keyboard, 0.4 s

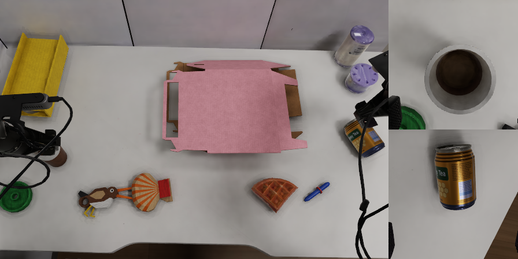R 420 663 334, 18 98 10, 92 -20 33, 90. L -355 725 279, -1 97 25, 100 0 2, 86. Camera 863, 1 91 40, 100 -1 0

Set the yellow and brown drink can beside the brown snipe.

R> d13 f42 w16 k5 q2 j1 x1 L> x1
